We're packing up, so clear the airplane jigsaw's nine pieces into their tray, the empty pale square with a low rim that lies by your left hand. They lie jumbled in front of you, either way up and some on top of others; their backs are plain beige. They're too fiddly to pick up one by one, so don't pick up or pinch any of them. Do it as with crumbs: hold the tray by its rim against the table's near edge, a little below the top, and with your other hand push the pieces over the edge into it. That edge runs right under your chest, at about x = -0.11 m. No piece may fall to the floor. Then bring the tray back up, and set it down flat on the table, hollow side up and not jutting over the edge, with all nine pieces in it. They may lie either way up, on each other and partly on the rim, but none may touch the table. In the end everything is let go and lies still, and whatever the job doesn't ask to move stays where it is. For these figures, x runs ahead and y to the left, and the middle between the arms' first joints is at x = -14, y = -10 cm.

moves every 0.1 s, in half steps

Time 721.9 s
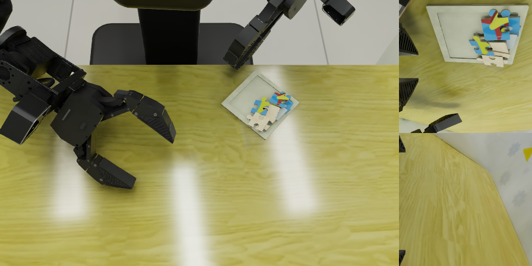C566 R490633292580542456441568456108e398598395 L518637347440554442467416456029e601537415

hold
hold
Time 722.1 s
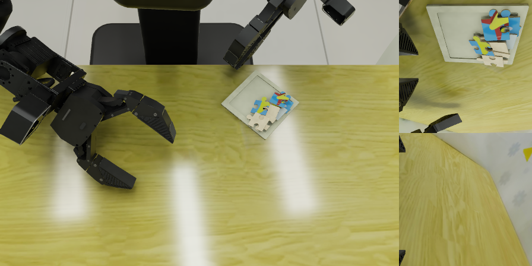C566 R490633292580542456441568456108e398598395 L518637347440554442467416456029e601537415

done
